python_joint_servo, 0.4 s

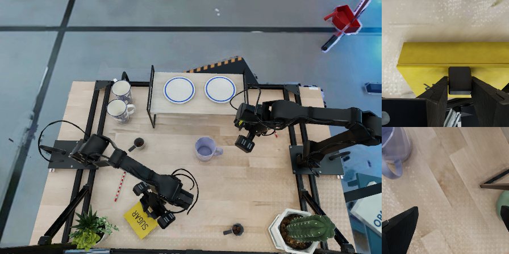R joints -12 77 61 -57 6 16, 78 -191 148, 17 23 -96, 87 -49 3, 79. L joints -23 124 89 -70 32 -62, -225 183 49, -40 43 -81, -73 -68 0, 20. Camera -289 16 1026, 40 1 -92, 2 -100 0
right.servo_j([-0.218, 1.352, 1.065, -1.002, 0.104, 0.271])
right.gripper.move(0.079)
left.servo_j([-0.405, 2.166, 1.552, -1.220, 0.560, -1.082])
left.gripper.move(0.020)

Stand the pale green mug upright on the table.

right.servo_j([-0.712, 1.142, 0.882, -0.960, 0.013, 0.024])
left.servo_j([-0.405, 2.169, 1.556, -1.222, 0.561, -1.081])
left.gripper.move(0.000)
